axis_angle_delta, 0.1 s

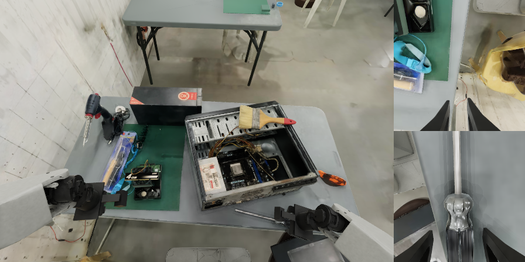R 254 -286 19, 5 20 -98, 97 -26 0, 52. L 286 369 177, 0 1 -100, -100 -7 0, 19. Base. Head 0 58. Camera 160 59 840, 53 0 -85, 0 -100 -1

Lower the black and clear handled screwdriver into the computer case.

right position: -0.1 -0.1 -0.6; rotation: -0.89 0.46 0.03 0.3; gripper: 5.3
left position: 0.0 0.0 0.0; rotation: 0.25 0.91 0.34 0.1; gripper: 2.0
base: 0.0 0.0 0.0
